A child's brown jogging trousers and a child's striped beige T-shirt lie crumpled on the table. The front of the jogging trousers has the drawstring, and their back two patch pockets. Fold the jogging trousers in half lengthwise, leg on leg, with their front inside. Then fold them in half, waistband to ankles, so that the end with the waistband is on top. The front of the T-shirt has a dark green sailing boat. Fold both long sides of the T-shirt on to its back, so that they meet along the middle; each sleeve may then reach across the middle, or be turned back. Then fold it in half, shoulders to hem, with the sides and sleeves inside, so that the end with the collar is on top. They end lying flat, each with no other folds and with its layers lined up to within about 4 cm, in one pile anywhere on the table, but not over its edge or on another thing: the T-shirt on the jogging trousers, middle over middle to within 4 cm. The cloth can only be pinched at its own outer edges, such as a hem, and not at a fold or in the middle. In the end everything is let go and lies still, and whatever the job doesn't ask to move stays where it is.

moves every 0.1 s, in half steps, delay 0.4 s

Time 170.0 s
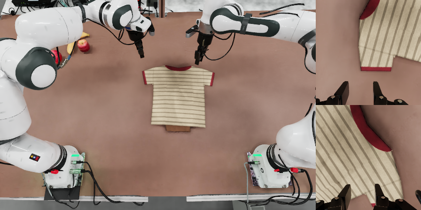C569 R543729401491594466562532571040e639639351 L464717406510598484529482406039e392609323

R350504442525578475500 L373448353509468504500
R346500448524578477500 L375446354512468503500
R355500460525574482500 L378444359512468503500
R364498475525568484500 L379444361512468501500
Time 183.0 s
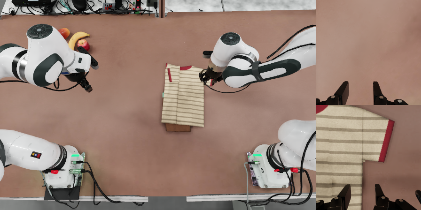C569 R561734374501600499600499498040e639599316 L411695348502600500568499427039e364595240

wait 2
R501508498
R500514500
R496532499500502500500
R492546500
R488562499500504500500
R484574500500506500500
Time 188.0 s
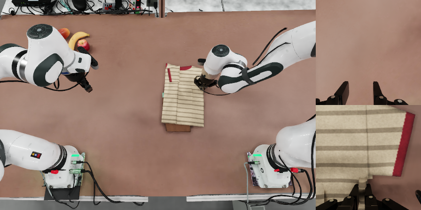C569 R556754375500600499600500493012e634610331 L411695348502600500568499427039e364595240

R502418501501496482490
R492422498500496475490
R484426498499496473490
R470430496499496471490
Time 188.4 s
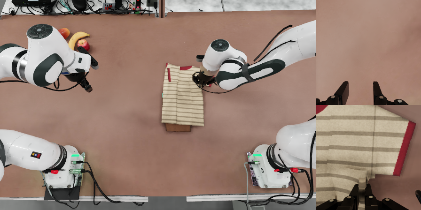C569 R553745376500600498600499491012e634608329 L411695348502600500568499427039e364595240

R460434496500498469490
R453444496497500470490
R451454498497502472490
R445468498494502474490
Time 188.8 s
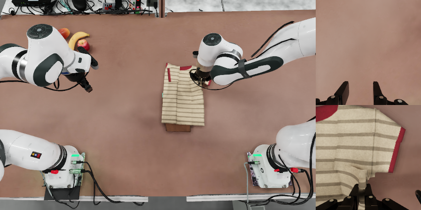C569 R551738377512599498599488493012e630606327 L411695348502600500568499427039e364595240

R442480499494502474490
R440492501494502474490
R439500505494502474490
R438508507494502474490
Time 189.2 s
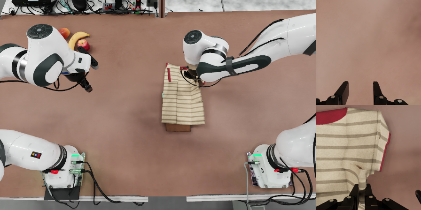C569 R544731377527596500596473493012e620609328 L411695348502600500568499427039e364595240

R438512509494500474490
R440516507494500474490
R440520507494500474490
R447518507495502478490
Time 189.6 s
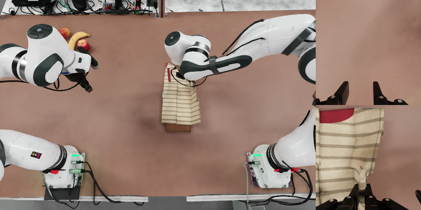C569 R536732376540592498591460493012e609617333 L411695348502600500568499427039e364595240

R451516506497502481490
R464506505495502486490
R472496505496502491490
R480484505495500495490
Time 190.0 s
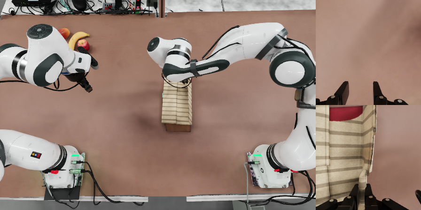C569 R529738377552585498585447494012e595629336 L411695348502600500568499427039e364595240

R486474505
R491468504
R491468502
R494468500
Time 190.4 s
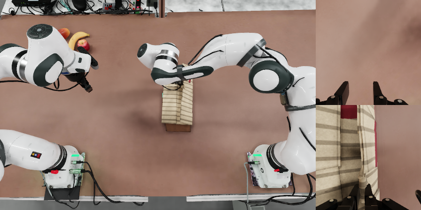C569 R525743377558581497581441493012e587639336 L411695348502600500568499427039e364595240

R494472498
R495478495496496501522
R498484493498498501522
R502490494498500501522
